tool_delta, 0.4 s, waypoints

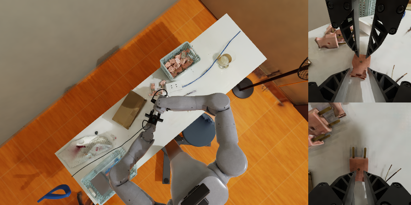R 54 1091 41, 0 100 0, 86 0 -51, 11. L 39 1113 15, 28 50 82, 95 0 -32, 28. Camera 1129, 1 100 6, 100 -1 0

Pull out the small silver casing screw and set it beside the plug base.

R499498516500500500499 L500500500500500500493
